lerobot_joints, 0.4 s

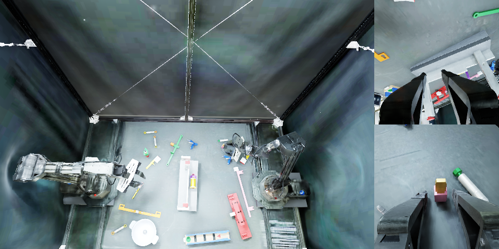R joints -70 17 64 -50 -55 9, 251 -229 12, 34 79 -50, 92 -40 -1, 30. L joints 2 -38 50 1 51 -151, 7 214 168, 1 -45 -89, 88 -41 22, 18. Camera -219 19 1244, 45 -2 -89, 1 -100 2
{"right_j1.pos": -70.4, "right_j2.pos": 17.3, "right_j3.pos": 63.8, "right_j4.pos": -50.5, "right_j5.pos": -54.6, "right_j6.pos": 8.6, "right_grip.pos": 48, "left_j1.pos": 2.4, "left_j2.pos": -37.8, "left_j3.pos": 49.7, "left_j4.pos": 0.6, "left_j5.pos": 51.4, "left_j6.pos": -151.0, "left_grip.pos": 29}

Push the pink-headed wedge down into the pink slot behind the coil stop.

{"right_j1.pos": -70.2, "right_j2.pos": 17.6, "right_j3.pos": 63.8, "right_j4.pos": -49.7, "right_j5.pos": -54.8, "right_j6.pos": 7.5, "right_grip.pos": 0, "left_j1.pos": 2.4, "left_j2.pos": -37.8, "left_j3.pos": 49.7, "left_j4.pos": 0.6, "left_j5.pos": 51.4, "left_j6.pos": -151.0, "left_grip.pos": 29}
